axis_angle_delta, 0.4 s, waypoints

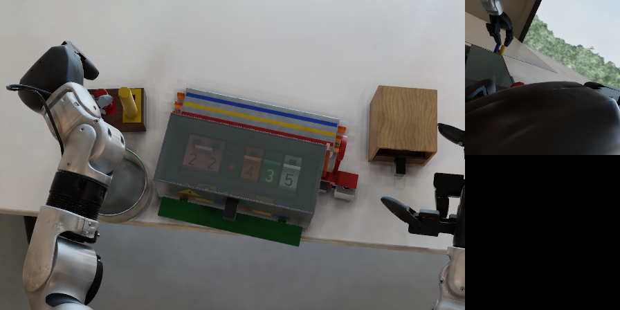R 315 -190 164, 54 84 11, 72 -52 47, 95, tips -32 21 133, -36 130 126, -56 38 53. L 413 222 111, 27 -48 -83, 86 52 -2, 32, tips 29 63 128, 31 102 125, 58 42 50. Camera 44 21 1020, 30 2 -95, 5 -100 0

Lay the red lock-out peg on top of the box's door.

left position: 0.4 -0.3 -4.0; rotation: 0.03 -0.67 -0.74 0.8; gripper: 2.8; thumb: 0.0 0.0 0.0
